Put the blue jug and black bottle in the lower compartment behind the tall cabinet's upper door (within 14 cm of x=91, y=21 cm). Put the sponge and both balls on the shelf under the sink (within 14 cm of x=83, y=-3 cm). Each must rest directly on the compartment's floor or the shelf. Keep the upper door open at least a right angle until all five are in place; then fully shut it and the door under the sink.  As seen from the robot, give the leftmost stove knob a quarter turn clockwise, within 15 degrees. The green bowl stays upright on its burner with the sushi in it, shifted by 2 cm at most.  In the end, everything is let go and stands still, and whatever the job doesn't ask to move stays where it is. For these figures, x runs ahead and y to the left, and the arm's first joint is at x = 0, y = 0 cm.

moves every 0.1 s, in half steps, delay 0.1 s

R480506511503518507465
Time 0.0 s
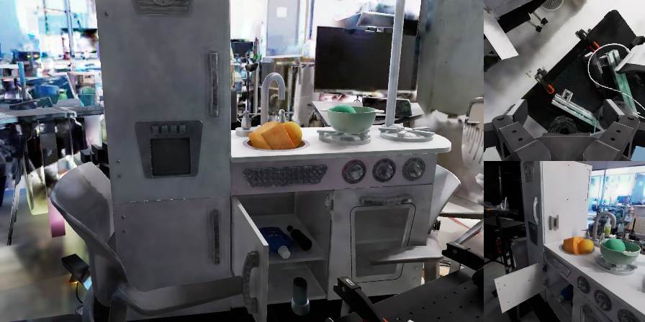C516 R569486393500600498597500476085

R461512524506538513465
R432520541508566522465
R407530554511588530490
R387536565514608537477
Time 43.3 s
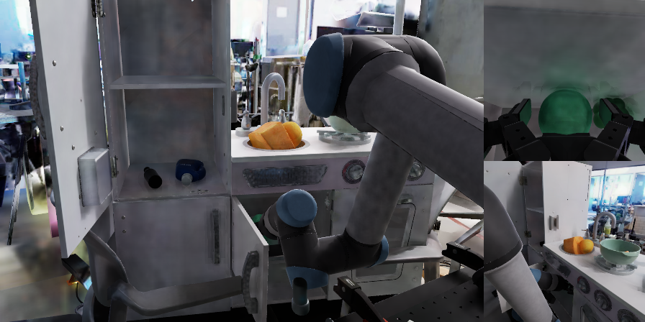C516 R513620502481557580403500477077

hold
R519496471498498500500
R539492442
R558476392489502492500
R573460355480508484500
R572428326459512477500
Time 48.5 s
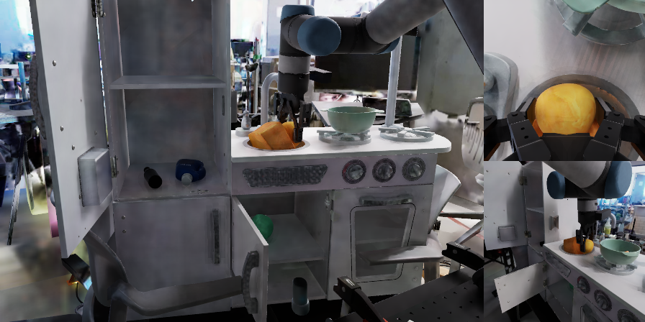C516 R530556507498599512543512411059

R500500500500500500460
R500498500500500500460
R500498500500500500460
R501456492
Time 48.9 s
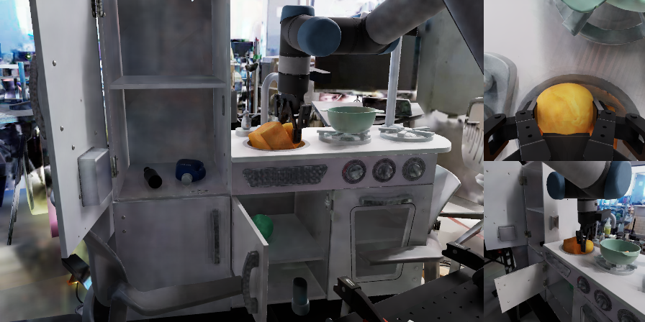C516 R530556507498599512543511410053

R502412486
R504370478
R503338474502504502490
R505360460501518508490
R507392448500532512490
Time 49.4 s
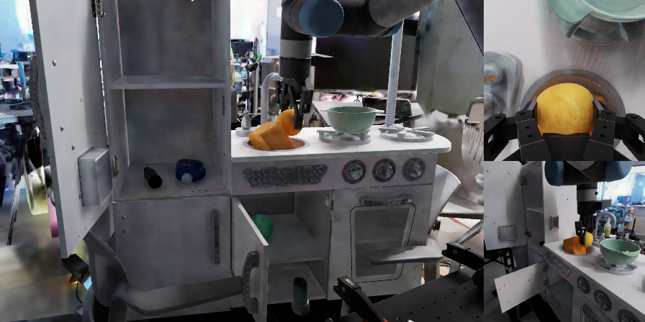C516 R530545504498599511542511410053

R512440421498554522490
R518480398495574530490
R524500368493594537490
R529510347492610545490
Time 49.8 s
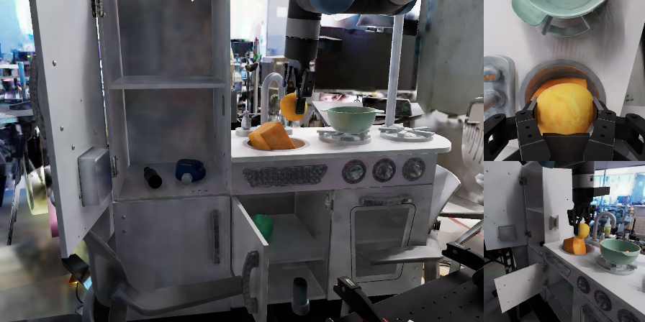C516 R531537496493599511523512403053

R530510333492616547490
R531510325491620549490
R527530328495616550490
R522550333501612551490
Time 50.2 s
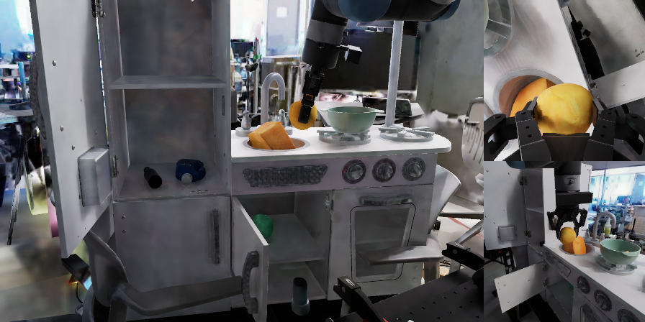C516 R534539476480597514474508404053

R509590357512600549490
R497622380521590544490
R484652418528576536490
R477670449532566528490
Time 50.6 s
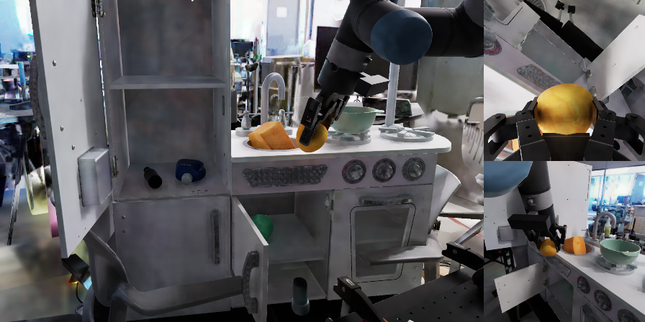C516 R536549459470591528435502424053

R469684468533564522490
R465694480531564518490
R455694504528552511490
R446692527523538506490
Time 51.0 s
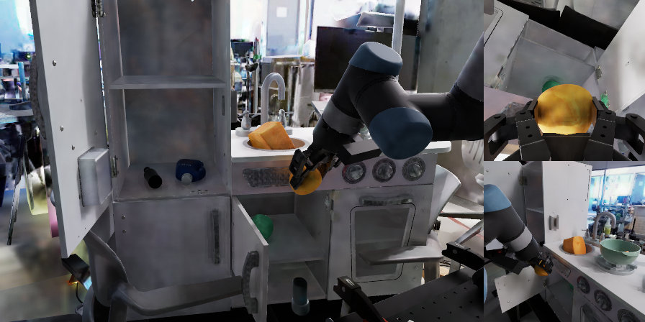C516 R532572455472583548416503445053

R438676554516518501490
R429660577511500496490
R426640595509486496490
R424626604507476495490
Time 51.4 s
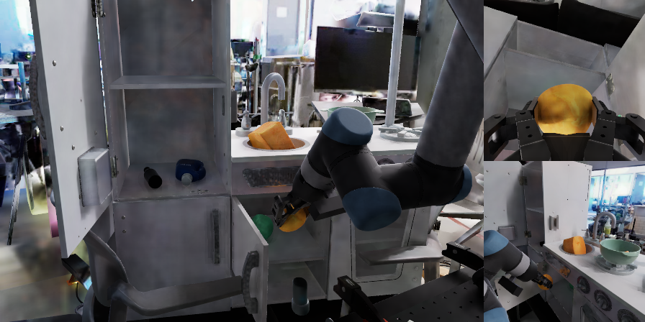C516 R525594460477579556411506454053

R430616607510472502490
R432610606513468506490
R445590594514474513490
R457574584515480517490
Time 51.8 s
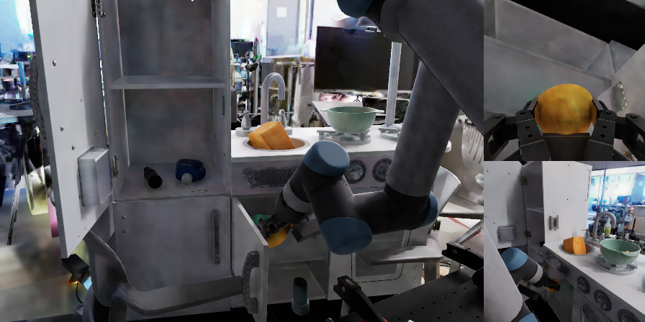C516 R516608472471577556417508445053

R469554572513484521490
R477540563511488520490
R484528556508488522490
R489520551508490522490
